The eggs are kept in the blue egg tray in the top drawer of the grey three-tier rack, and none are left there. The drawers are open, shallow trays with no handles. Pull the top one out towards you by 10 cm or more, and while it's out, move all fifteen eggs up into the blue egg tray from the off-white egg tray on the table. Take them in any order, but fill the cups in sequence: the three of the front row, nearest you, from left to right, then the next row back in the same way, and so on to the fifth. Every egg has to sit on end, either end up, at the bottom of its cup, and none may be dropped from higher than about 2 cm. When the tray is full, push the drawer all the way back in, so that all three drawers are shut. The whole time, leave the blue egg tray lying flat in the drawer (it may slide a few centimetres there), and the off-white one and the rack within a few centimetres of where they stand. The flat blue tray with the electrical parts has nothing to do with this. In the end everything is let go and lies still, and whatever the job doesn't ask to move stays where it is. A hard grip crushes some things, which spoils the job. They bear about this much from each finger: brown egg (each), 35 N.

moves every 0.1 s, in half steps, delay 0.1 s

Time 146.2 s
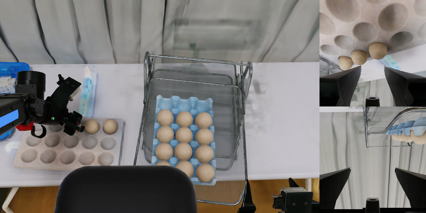C554 R557654320495511599400500495086 L444697383531584545416503554045

L491504507
L494502506
L494502504
L494502504
L494502504
L496502502
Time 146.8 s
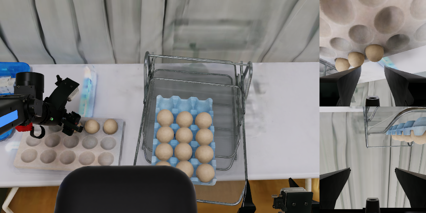C554 R557654320495511599400500495086 L443697384530583546415501553045

hold
hold
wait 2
L500516500500502500509
L500532500500502500509
L500540500500500498505
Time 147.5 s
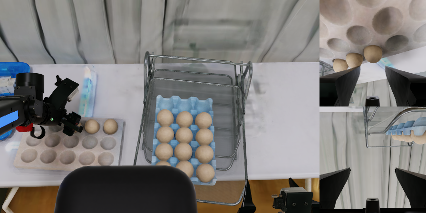C554 R557654320495511599400500495086 L442700385530583546415501552053

L500540498
L502528500
L502518500
L502506500
L504502498
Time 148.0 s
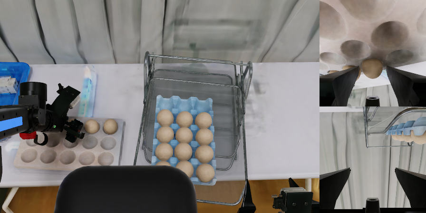C554 R557654320495511599400500495086 L442706385530583547415501552053

L504502496
L502502496
hold
L504500498
hold
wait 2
